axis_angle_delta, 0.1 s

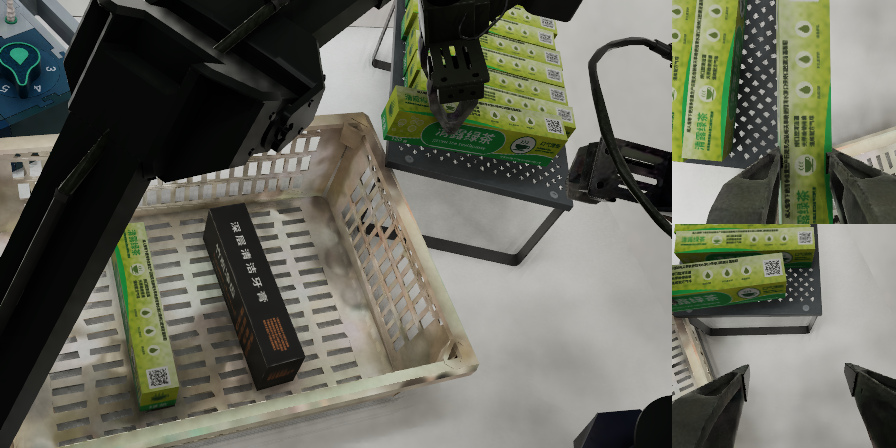R 221 -244 267, 59 -17 -79, -28 -96 0, 69. L 356 -138 219, -12 -37 -92, -99 15 7, 26. Camera -118 201 713, 54 -31 -78, -18 -95 26

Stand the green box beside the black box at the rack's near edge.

right position: 0.0 0.0 0.0; rotation: 0.56 0.61 -0.56 0.1
left position: 0.0 -2.3 -0.4; rotation: -0.31 0.09 -0.95 4.4; gripper: 0.0
